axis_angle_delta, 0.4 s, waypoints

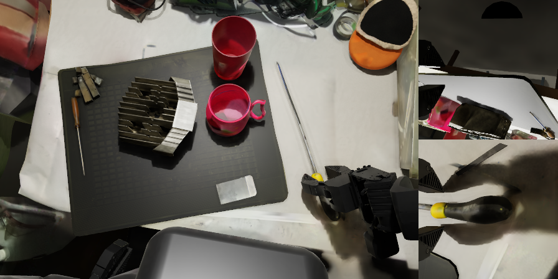R 271 -228 24, 27 15 -95, -48 88 0, 49. L 36 196 30, 84 -32 -43, 50 18 85, 26. Camera 151 21 856, 20 2 -98, 16 -99 1

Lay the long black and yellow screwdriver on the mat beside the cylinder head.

right position: -0.2 0.0 -0.7; rotation: 0.05 0.99 -0.12 0.3; gripper: 0.0
left position: 0.0 0.0 0.0; rotation: -0.30 0.93 -0.18 0.1; gripper: 2.6
